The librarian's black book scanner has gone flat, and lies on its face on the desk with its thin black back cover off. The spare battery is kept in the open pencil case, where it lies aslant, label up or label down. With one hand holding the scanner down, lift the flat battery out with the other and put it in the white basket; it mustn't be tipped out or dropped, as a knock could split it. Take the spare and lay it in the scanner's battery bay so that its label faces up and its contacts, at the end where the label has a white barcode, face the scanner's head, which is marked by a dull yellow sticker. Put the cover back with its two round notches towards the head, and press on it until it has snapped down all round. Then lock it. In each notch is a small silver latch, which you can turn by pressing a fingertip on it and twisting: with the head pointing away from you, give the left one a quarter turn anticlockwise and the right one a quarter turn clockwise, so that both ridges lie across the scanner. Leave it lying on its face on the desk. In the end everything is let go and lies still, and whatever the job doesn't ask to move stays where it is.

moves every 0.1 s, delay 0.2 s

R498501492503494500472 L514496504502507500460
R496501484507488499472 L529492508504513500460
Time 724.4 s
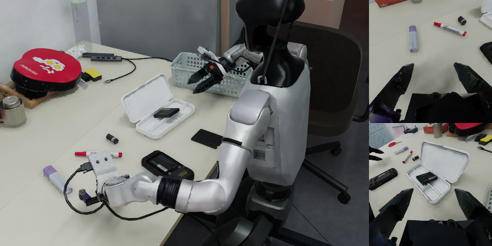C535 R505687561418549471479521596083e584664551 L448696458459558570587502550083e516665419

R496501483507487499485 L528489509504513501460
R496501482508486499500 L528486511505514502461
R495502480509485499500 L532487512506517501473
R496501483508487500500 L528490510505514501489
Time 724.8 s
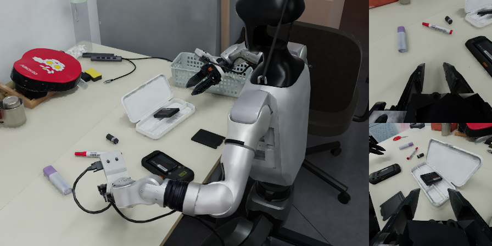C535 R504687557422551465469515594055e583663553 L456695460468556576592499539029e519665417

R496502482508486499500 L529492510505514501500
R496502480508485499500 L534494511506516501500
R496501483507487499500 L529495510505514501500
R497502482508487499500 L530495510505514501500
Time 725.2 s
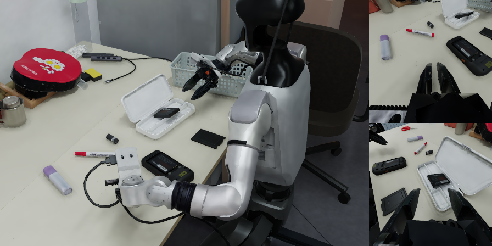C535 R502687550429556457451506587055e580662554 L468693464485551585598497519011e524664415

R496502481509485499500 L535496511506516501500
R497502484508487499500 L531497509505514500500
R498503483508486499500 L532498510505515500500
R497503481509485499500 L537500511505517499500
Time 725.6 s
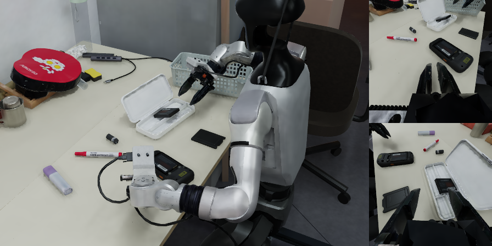C535 R500688543437560451438499578055e576660556 L479692467499546589600498502011e527665414

R497502484508487499500 L532500509505514499500
R497503483508486499500 L532506509505515500500
R497503481509484499500 L536512509505517500500e503500500
R497502485507487499500 L529512506503514499500e500497498
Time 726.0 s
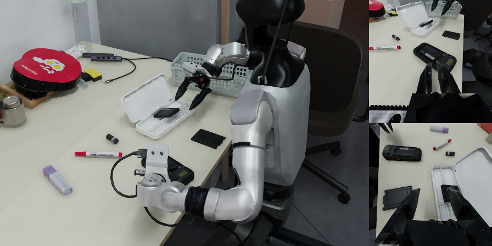C535 R499688537446565447426493567055e572659558 L489691471514541590599499485011e529665414

R497503483508487498500 L517507502502508499500
R496503479509484499500 L507502501502502498500
R494503476511481499500 L503501501
R496505475511480498500 L503500501
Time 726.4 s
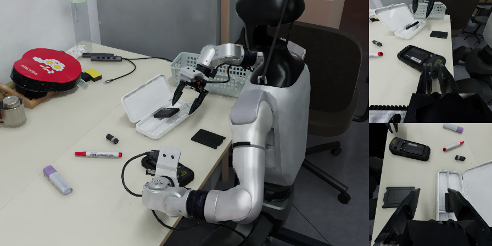C535 R498688532454570445417488554055e567658559 L496694473525539589596500473011e530665414

R495505475512480498500 L502500500e497492495
R496506477512481498500 L502500500e496491495
R495506477512481498500 L502500500
R495506478512481498500
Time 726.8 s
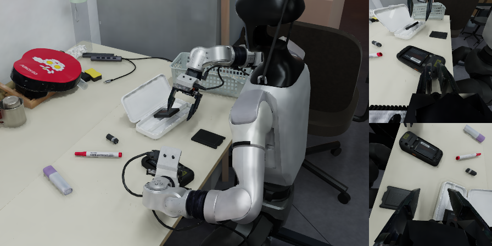C535 R495689522468577445406483530055e557656558 L496694473526539589596499472011e529664414

R494505478512481498500
R494505479512481499500
R494504479512481499500
R494504479512481499500
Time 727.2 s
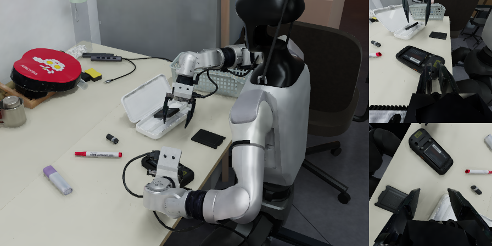C535 R493690512484586451402482500055e545653555 L497694473526538589596499473011e529663413

R493503479512481499500 Le496494497
R493503480512481499500 Le496493497
R492503480513482499500
R492503480513482499500e472480476
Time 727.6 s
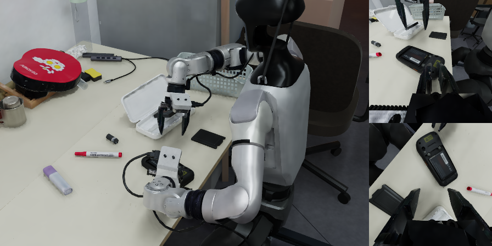C535 R492691503496591460405484474055e534650548 L497694473526538589596499472011e528662412

R491504481512481500500e474479474
R493506481511482498500
R496505487507488499500
R495505491507490499500
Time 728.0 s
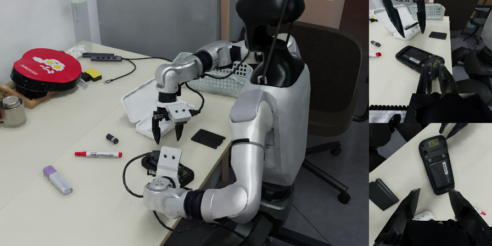C535 R489692495504596474414490450055e526645540 L497694473526538589596499473011e528661412

R495505492507490500500
R493504490508489500500e489488477
R494502496506493501500e492487485
R496503498504495500500
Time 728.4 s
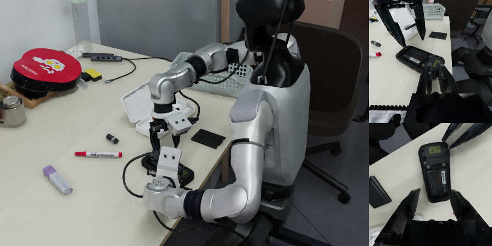C535 R489695490508598482422495437055e522643533 L497694473526538589596499473011e528661412

R498505496503495499500
R496504495504494500500
R495503496504494501500
R495504497504494501500 Le497495498
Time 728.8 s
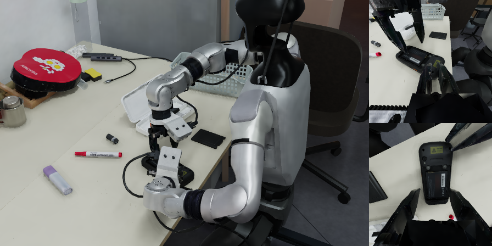C535 R489696489510599487426498432055e520641528 L497694473526538589596499473011e527661412

R495503498505494501500 Le497495498
R495501500504497501500e497493489
R495499502503499501500e498493495
R498499501
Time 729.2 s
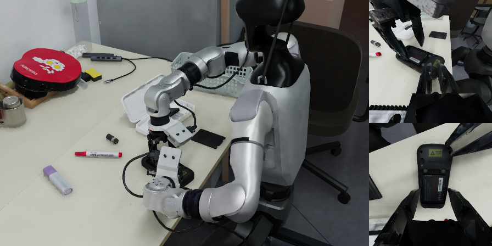C535 R488698487511599492432501426055e519641524 L497694473526538589596499473011e527660412

R498499501
R498498500
R497498501
R498498500
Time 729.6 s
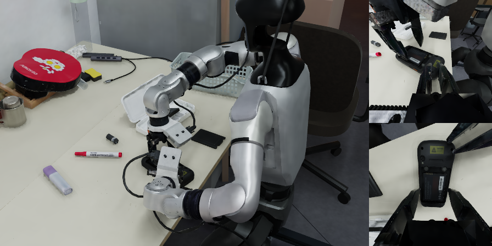C535 R488698487511599493432502426055e519640523 L497694473526538589596499473011e527660412

hold
hold
hold
hold
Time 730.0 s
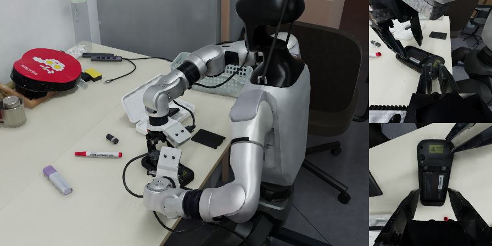C535 R487698487510599493432502427055e519640522 L497694473526538589596499473011e527660412

R499504501500501500500 L500506500
R498508501 L500510500
R498510502499502500500 L500512501
R498507502 L501509500
R499505502 L502508499498501500500
R499505503 L502508499
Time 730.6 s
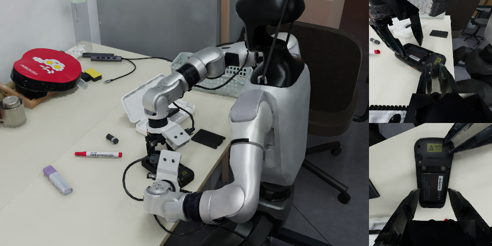C535 R487700487511599491431501428055e519641522 L496698473525537589596498474011e527662413

R500506501 L502508499498500500500
R500506501 L502510498497500499500
R500505502 L503511497496500498500
R500504502 L503510497496500498500
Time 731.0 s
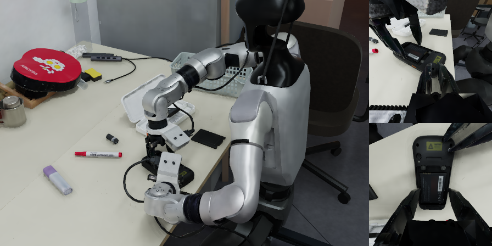C535 R487701487511599491431501428055e519642521 L497698473525537589596499473011e527662413

R500504502 L503510497496500498500
R500503502 L503510497496500498500
R500502502 L503510497496500498500
R500502502 L503510498496500497500
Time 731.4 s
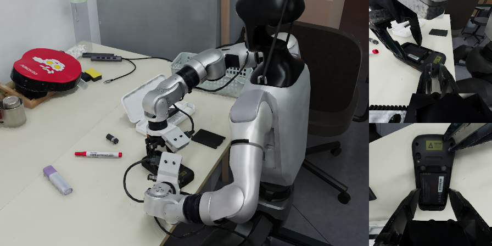C535 R487702487511599491430501428055e519642521 L497698473525537589596500473011e527662413

L503510498496500497500
L503510497496499497500
L503510497496499497500
L503509497496499498500
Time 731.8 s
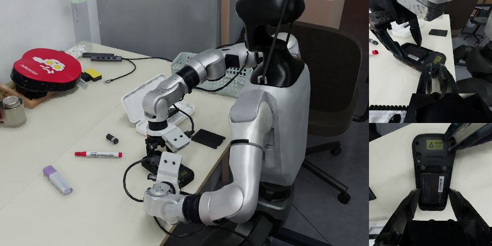C535 R487702487510599491431501428055e519642521 L497698473526537589596500472011e526663413

L503509497496499498500
L502509497496499497500
L502510497496499497500
L502510497496499497500
R500501501500501500483 L503510497496499497500
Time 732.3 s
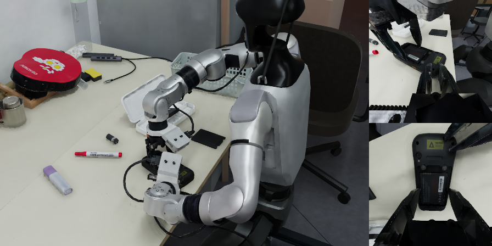C535 R487702487510599491431501427055e519642521 L497698473526537589596500472011e527663413

R500501501500501500483 L503510497496499497500
R500501500500501500489 L503509497496499497500
R499500500500501500489 L503509497496499497500
R499500500500501500489 L503510497496499497500
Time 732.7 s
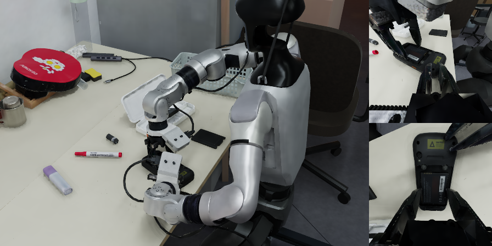C535 R487702487511599492431501428050e519642522 L497698473526537589596500472011e527663413

R500495500 L502509497496499498500
R500489500 L502509497496499498500
R501478502499502500490 L502510497496499497500
R501468504499504501490 L502510497495499497500
R506469511499512500490 L503510496495500497500
R512474516498517500490 L504510496495500497500
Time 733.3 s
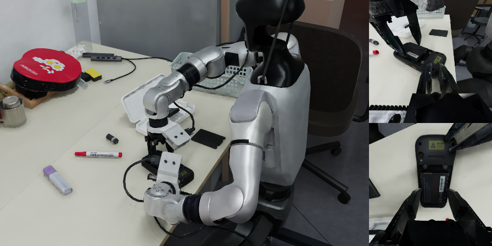C535 R486697490509599492429501430050e520640525 L496698473525537590596501473011e527663413

R516479519497520500490e509480534 L502495497497500499500
R516480520497521500490e512480532 L500481499498500500500
R517483521497521500490 L496476498501505506500
R518485522497521499490 L491474500505510514500
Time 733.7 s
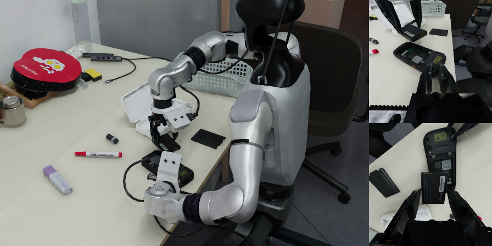C535 R490690499506599490414500449050e522634537 L497698472526540588596497473011e526661413

R516485523497522500490 L491484497503512518500
R515485522497521501490 L493491495501513519500
R515485523498521501490 L494495494500513520500
R514485524498521501490 L494496495500513520500e488494501
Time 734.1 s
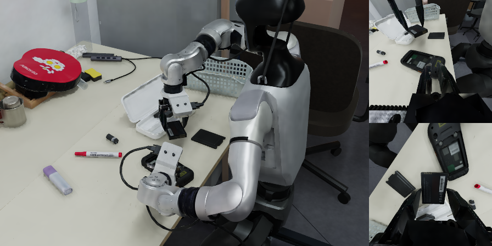C535 R495687510503599488403500476050e528631547 L495691472530541586591515461011e524659412

R514486524498522501490 L494496495500513520500e487491500
R514487524497522502490 L495497496500513520500
R514487524498521502490 L496497497500513519500
R513487525498521502490 L495497496499513519500
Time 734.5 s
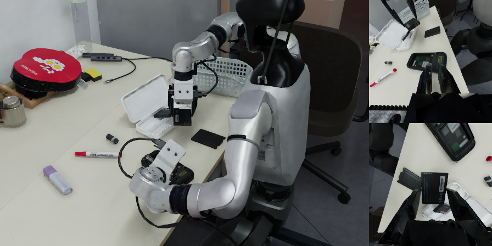C535 R501684521499599487400500504050e536629554 L493689470533548581578536448011e520657412

R512486526498521502490 L493496497498513520500
R512487526498521502490 L492496497497513521500e488488501
R512487526498521502490 L492496498497513521500e487486500
R512487526498521502490 L493497499497513519500
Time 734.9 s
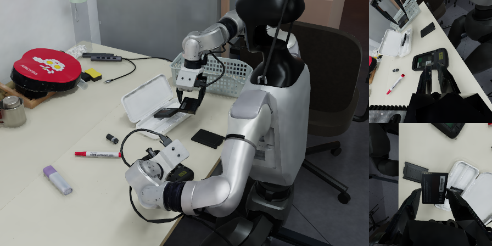C535 R506681532495599487405499532050e545628560 L491687469533557575558551436011e517657413

R511488527498522502490 L494497502497512518500
R511488526498521502490 L492497501495512519500
R511489527498521502490 L492496502495513520500
R511489528498521502490 L490495502495513520500
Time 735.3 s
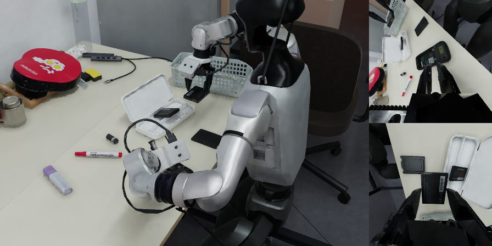C535 R511678543491599488418499557050e554627563 L490686470530567567536558426011e513653414

R511491528498522503490 L490496502494513519500e488489504
R511492529499522503490 L490496503493513519500e488487504
R511493529499522503490 L492497504492513517500
R510493530499522503490 L493498505492514516500
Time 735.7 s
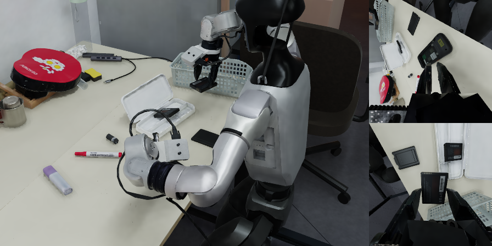C535 R517677554488599490436500577050e563626564 L487684471523578558509558419011e510652416

R510494530498523503490 L492498504491514516500
R510494531498523503490 L492498504490514516500
R510495531499523503490 L492499505489514515500e485488510
R510496532499522503490 L492499505489515514500e483486512
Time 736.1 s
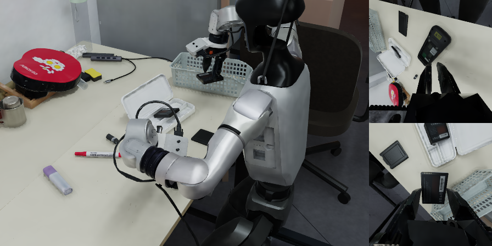C535 R522677565485599493460500592050e569626564 L485683473517587547484549414011e505649418

R510496531499522503490 L492500504488515512500
R511496532499523503490 L493501505488516510500
R511496532499523504490 L492500505488516510500
R512497533499523503490 L492499505488516509500e483488520
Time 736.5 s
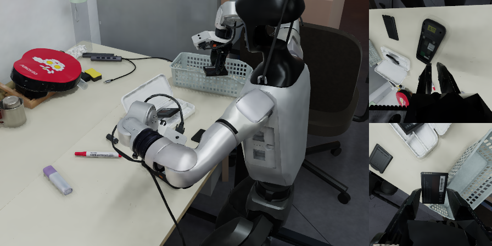C535 R527677577484599497486500599050e572626564 L483682475510594532460533415011e499645423

R511496532500523503490 L493498505489516507500e484485520
R509496530500520503490 L493500503489515506500
R507498523500515502490 L495502501491511504500
R506498519500512502490 L495499503494509503500
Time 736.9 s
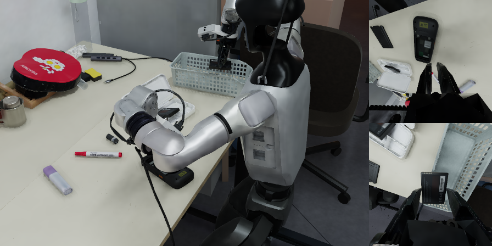C535 R531677586482598501510501599050e572626564 L481681477505598520442519421011e494642429

R505497516500511502490e497495500 L495497503495508503500
R504497515500510502490e497495499 L495496504496508503500e494486511
R503498511499508502490 L495496504497506502500e495484509
R505501509499507501490 L495499502497505503500
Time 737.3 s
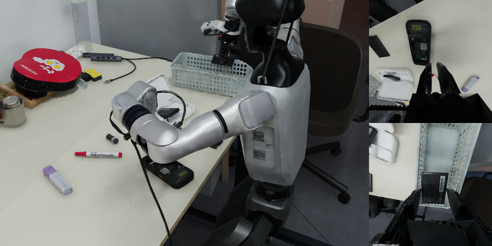C535 R533677593481598504527501596050e571626564 L480681478504599510431511428011e491640434

R501498508500505502490 L496500501497504502500
R499497505500503502490 L494497505496509503500
R499497503 L491495507495512504500
R498497502 L492495507495512504500e494485520
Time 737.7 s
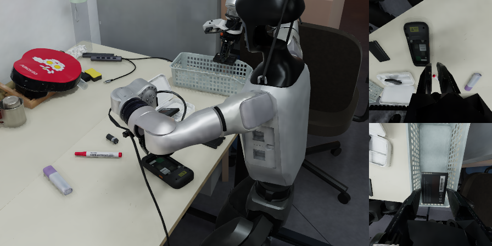C535 R535678596483598505534501594050e570626564 L479682478504600506427507432011e490637437

R497496501 L494496503497507503500e497487511
R497496501 L494498500497503503500
R497496500 L497499501
R498498500 L496497503
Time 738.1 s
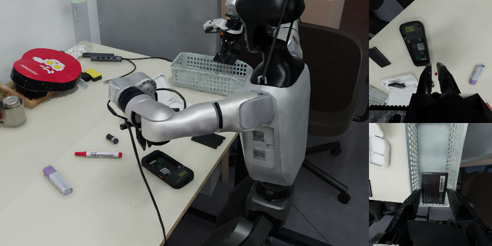C535 R535678596483598505534501594050e570626564 L478681479502600500419502442011e488634442

R498498501 L496496504
R499498500 L496496504
L496496503
L498498502
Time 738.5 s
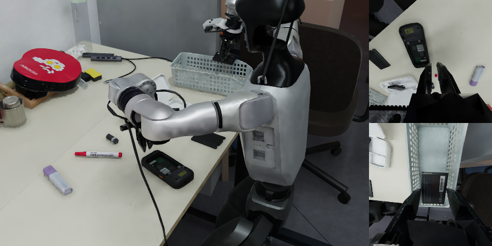C535 R535678596482598505534501594050e570626564 L478681479502600500419501442011e488633442

L499499502
hold
hold
hold
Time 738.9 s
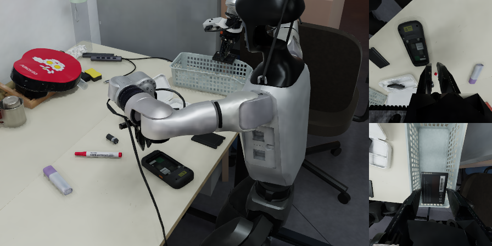C535 R535677597481598505534501594050e569626564 L477680480500600500419500442011e488633442

hold
R499515499498501496490
R498530499497502492490
R500526500498502493490
R504527503499502492490
R504530504498501491490
R503533503498501490490
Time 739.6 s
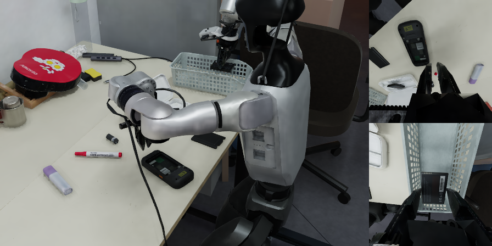C535 R534685595487599501535503594050e565630565 L477680480500600500419500442011e488633443

R506520505500501493490
R506516504500501494490
R504516503500500495490
R504518503500500495490
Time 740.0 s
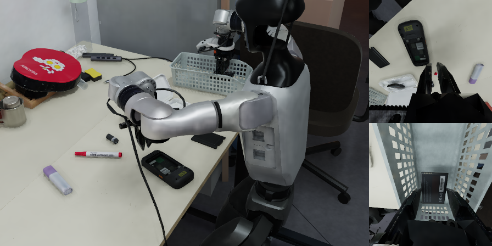C535 R534695595496600499536503593050e559635564 L477680480500600500419500442011e488633443

R504512503500500496490
R503509503
R503508503
R502509502
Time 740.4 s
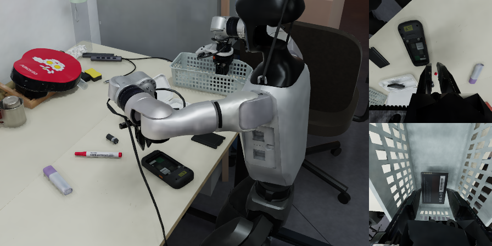C535 R534700595499600497537503593050e556638564 L477680480500600500419500442011e488633443

R503509502
R501508502
R500508501
R500506501
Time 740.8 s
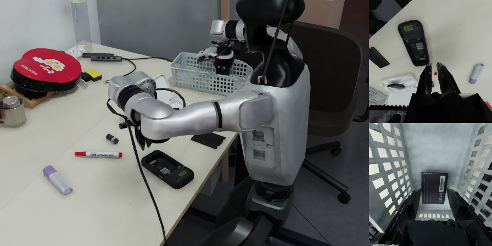C535 R535703595500600497537503593050e555639563 L477680480500600500419500442011e488633443

R501504501
R501504500
R501504499
R501504499
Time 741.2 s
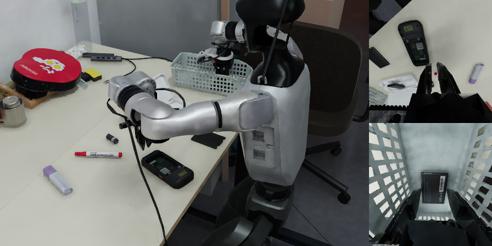C535 R534703596499600498537503593050e555640563 L477680480500600500419500442011e488633443

R501504499
R501503499
R502502499
hold
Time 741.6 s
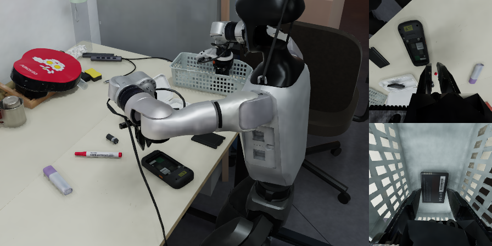C535 R534704596500600498537502593050e555640563 L477680480500600500419500442011e488633443

hold
hold
hold
R501500500500500500514
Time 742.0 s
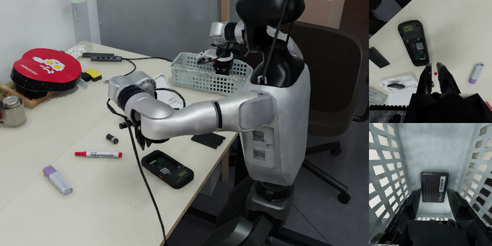C535 R535704596500600499536501593050e555640563 L477680480500600500419500442011e488633443

R500500500500500500513
R499499500500500501509
R498498501
R498497501
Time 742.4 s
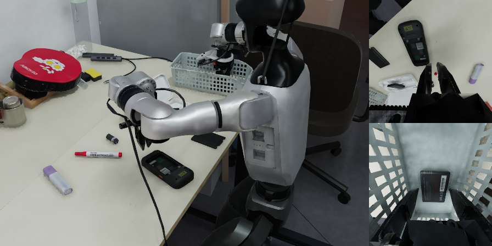C535 R535705596501600498536501593062e555641563 L477680480500600500419500442011e488633443

R499498502
R498476502502500504500
R498453502504500508500
R496441497504499511500
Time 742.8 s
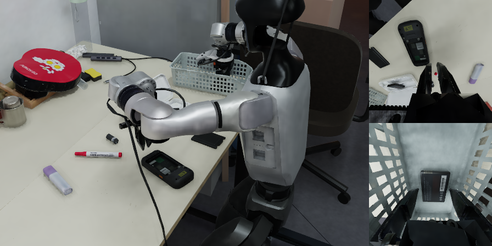C535 R535704596500600498536502593062e556639563 L477680480500600500419500442011e488633443

R492443491503498512500
R484461482504497516500
R478478475506497519500
R470488468506495522500
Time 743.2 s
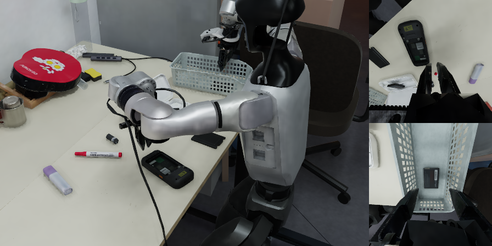C535 R535683597486599506537499593062e568629564 L477680480500600500419500442011e488633443

R461484467507494526500
R458482468508495528500
R458482467508496528500
R456484464508497528500
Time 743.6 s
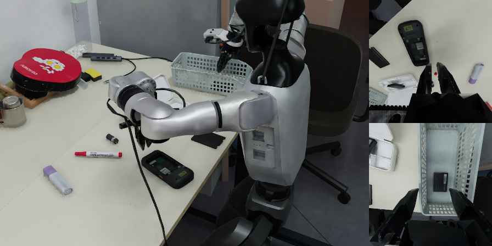C535 R531683587467593513535500594062e579625561 L477680480500600500419500442011e488633443

R456487462507499527500
R472496472503501518500
R489515472500506508500
R496525472501510504500
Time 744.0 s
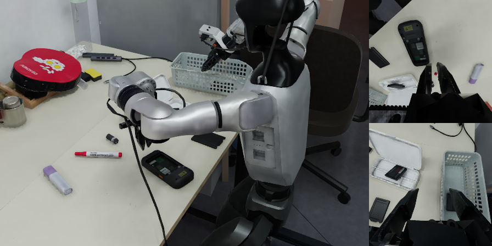C535 R514674575436574520529500596062e584618558 L477680480500600500419500442011e488633443

R487519465502509507500
R486517465502510507500
R482512467503510508500
R481511466504510508500
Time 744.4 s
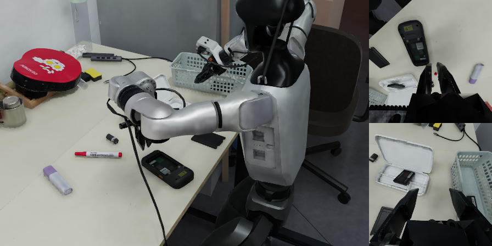C535 R511682565435570529540499592062e580623560 L477680480500600500419500442011e488633443

R488504480504507506500
R488504481504508506500
R487506479505509506500
R483509470503508507500e459543496
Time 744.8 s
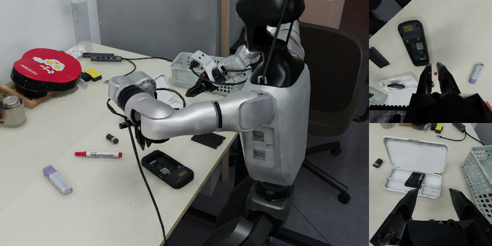C535 R506685557434564540550497587062e569635564 L477680480500600500419500442011e488633443

R489504485505508506500e470529493
R492506489503506505500
R493509490502504503500
R493509490501502503500
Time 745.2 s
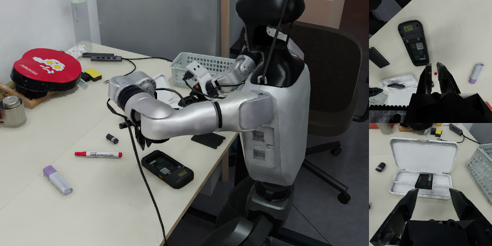C535 R501689547433559546555498583062e559647563 L477680480500600500419500442011e488633443

R494507492
R496506492
R496505492500501502500
R496505492
